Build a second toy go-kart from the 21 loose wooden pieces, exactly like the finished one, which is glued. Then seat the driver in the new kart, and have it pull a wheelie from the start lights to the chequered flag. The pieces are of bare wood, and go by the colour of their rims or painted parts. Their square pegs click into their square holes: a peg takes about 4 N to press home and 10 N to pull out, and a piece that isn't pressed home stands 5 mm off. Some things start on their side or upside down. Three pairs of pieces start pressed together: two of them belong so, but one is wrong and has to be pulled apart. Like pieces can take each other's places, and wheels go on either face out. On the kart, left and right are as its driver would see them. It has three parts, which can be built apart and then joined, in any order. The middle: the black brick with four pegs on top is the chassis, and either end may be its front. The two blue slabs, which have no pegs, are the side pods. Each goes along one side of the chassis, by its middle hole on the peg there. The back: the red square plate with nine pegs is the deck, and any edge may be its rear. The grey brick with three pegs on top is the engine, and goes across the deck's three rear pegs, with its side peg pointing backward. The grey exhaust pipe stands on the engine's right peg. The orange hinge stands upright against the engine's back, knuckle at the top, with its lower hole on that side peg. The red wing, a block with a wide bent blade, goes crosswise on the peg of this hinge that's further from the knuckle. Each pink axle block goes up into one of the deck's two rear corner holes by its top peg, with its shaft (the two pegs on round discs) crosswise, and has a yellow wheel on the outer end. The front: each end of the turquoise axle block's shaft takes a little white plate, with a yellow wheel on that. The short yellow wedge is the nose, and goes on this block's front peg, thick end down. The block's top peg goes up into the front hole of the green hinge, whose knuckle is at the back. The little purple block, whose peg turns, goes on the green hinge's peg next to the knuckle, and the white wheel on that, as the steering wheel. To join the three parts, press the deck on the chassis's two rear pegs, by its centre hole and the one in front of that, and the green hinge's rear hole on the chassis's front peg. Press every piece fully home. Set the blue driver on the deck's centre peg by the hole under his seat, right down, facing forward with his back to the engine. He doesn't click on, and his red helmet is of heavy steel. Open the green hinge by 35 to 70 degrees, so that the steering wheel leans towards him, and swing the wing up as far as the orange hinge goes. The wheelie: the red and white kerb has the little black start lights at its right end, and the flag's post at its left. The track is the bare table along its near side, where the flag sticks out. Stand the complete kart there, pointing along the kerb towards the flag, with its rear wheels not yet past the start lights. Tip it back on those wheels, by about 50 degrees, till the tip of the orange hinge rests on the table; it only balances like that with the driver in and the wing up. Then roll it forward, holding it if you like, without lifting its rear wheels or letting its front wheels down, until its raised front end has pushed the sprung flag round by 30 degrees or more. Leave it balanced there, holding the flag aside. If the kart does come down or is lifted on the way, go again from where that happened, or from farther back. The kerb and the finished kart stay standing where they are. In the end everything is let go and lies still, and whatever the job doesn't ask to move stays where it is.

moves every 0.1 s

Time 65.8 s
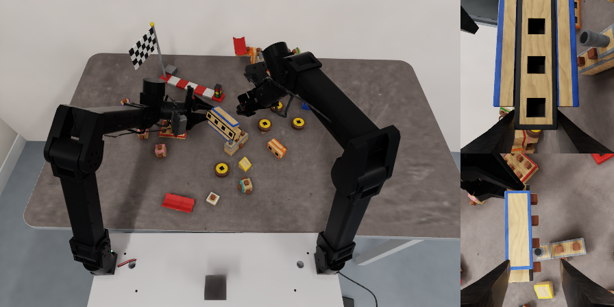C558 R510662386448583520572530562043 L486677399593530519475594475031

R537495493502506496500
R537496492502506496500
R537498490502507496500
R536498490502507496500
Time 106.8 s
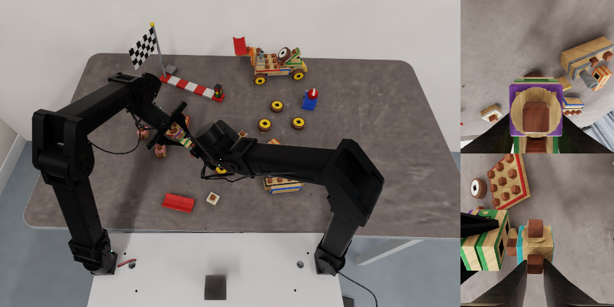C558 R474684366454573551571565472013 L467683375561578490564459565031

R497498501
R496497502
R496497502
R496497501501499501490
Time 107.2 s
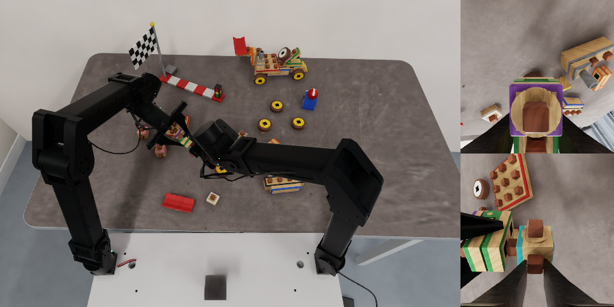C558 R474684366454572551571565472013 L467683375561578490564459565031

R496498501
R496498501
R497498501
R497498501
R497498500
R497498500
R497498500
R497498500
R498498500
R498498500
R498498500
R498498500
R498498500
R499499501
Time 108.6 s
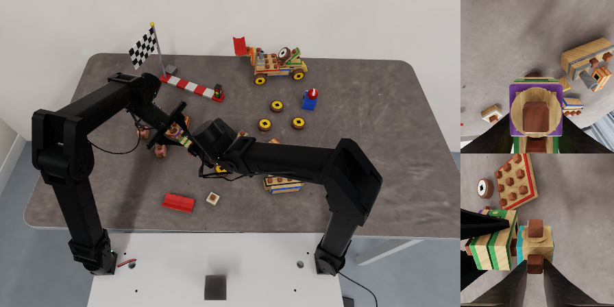C558 R473683367453571552570566473013 L466683375561578490563459565031

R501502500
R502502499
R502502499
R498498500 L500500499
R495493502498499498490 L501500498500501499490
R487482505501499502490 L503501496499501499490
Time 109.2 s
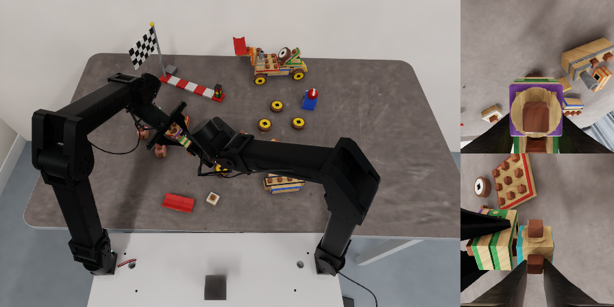C558 R472682367455574550572563472013 L466684375561578490563459565031

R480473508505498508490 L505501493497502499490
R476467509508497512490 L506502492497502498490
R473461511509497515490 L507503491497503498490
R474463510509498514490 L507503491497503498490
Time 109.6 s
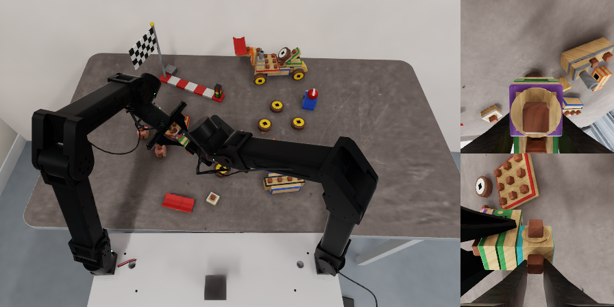C558 R471682367455574550572563472013 L466684375562578490563458565031

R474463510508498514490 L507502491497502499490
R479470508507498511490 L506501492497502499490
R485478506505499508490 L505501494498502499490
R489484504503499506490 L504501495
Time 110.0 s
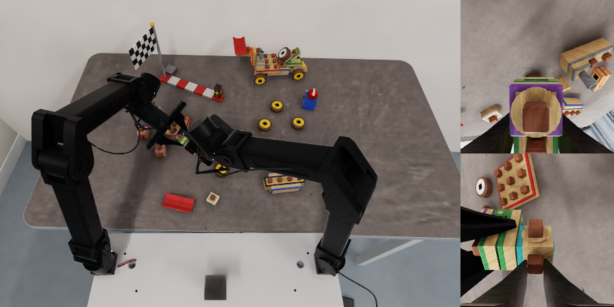C558 R471681367455574550573563472013 L466683375562578490563458565031

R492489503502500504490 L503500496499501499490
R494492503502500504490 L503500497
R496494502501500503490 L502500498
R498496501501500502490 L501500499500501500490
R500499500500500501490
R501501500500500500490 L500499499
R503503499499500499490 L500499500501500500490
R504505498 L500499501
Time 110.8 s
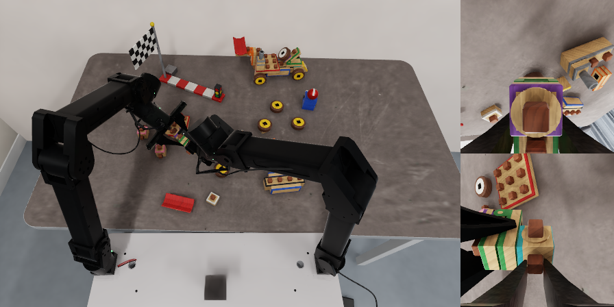C558 R471681367455574550573563472013 L466683375562578490563458565031

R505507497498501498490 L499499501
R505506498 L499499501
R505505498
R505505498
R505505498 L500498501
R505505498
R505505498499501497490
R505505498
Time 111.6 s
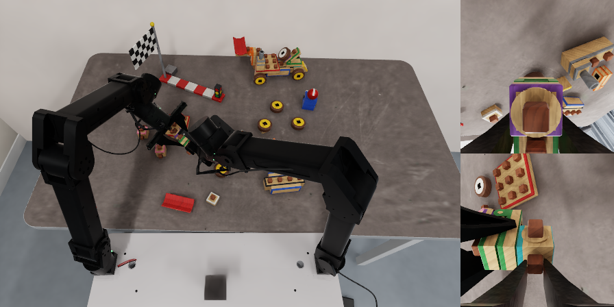C558 R472682367455574550572563472013 L466684375562578490564458565031

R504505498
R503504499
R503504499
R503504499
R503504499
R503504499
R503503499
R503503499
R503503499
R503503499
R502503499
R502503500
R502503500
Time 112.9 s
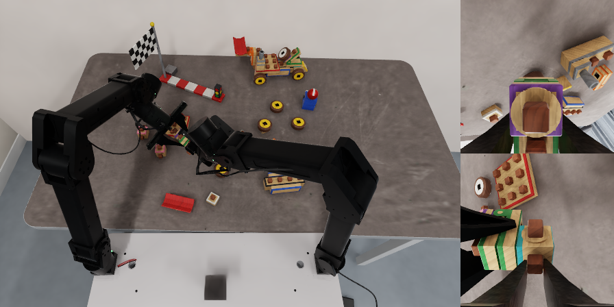C558 R472681367456574550573563472013 L467683375562578490564458565031

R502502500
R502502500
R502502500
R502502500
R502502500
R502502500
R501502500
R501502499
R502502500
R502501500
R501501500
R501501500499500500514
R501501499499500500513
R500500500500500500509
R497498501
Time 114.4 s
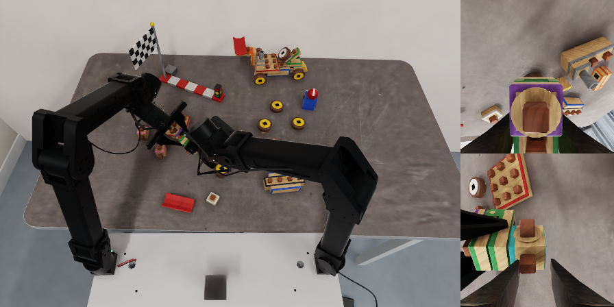C558 R473683367457575550574561471026 L466683375562578490564458565031

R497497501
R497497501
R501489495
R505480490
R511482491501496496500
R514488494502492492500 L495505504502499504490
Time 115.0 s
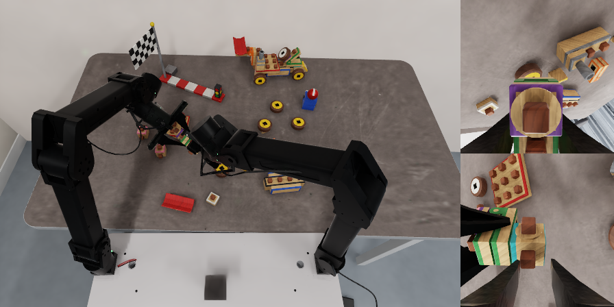C558 R475679364458576550575560472026 L468682374565575488562457565031

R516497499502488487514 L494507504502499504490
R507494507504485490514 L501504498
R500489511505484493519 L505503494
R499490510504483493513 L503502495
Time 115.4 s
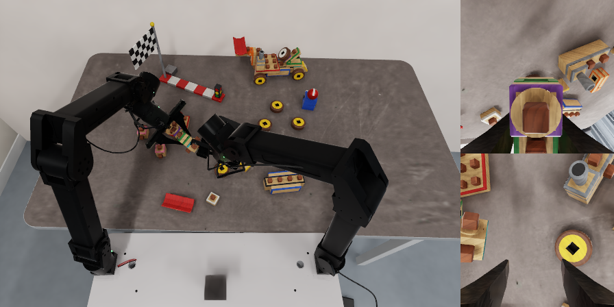C558 R488685363474588541593534485048 L466683376561579492563457565031

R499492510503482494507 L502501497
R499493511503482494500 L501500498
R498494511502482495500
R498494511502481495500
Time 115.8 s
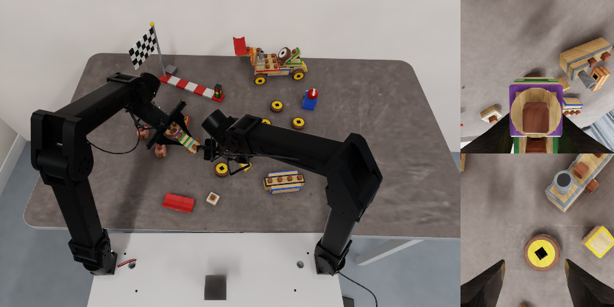C558 R495689364484593533599516504052 L466683375562578491563458565031

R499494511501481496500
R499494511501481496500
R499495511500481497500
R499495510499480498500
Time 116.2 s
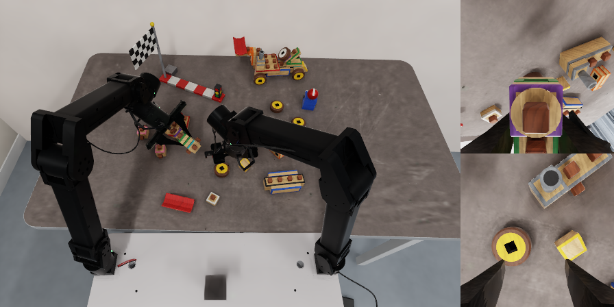C558 R502692364493597523597501525052 L466683375562578491563458565031

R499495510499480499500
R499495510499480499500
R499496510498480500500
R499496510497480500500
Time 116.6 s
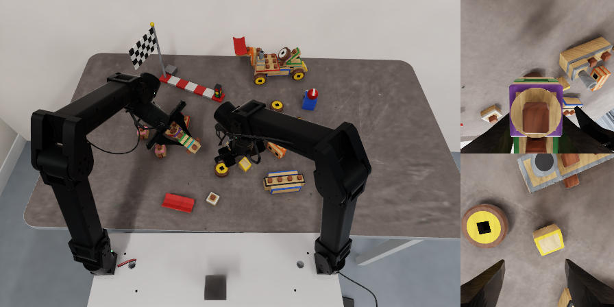C558 R509695364500599512588494548052 L466683375562578491563458565031

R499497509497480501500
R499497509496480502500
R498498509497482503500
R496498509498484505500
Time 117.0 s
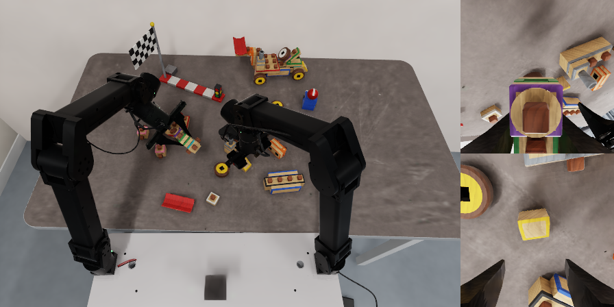C558 R515697364506600502576494565052 L466683375562578491563458565031

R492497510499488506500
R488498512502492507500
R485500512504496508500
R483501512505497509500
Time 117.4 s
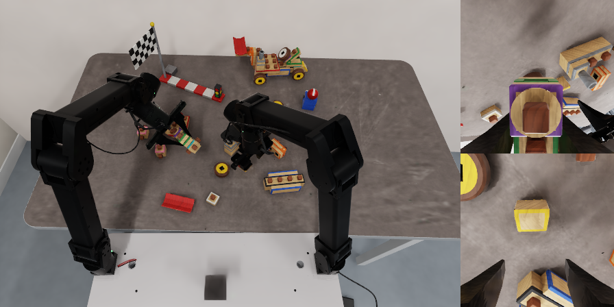C558 R518699363509600496568497574052 L466683375562578491563458565031

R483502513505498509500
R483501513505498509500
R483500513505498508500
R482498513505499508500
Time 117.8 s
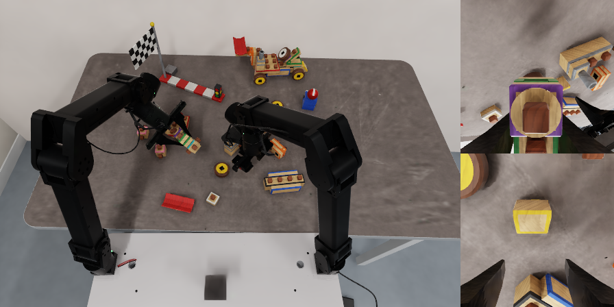C558 R519701363509599495566498575052 L466683375562578491563458565031

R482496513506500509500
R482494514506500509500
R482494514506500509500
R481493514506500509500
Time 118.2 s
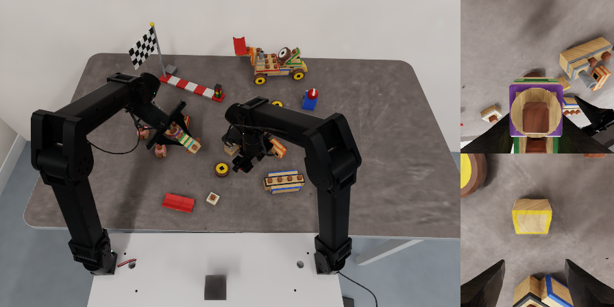C558 R519702363509600495566498575052 L466683375562578491563458565031

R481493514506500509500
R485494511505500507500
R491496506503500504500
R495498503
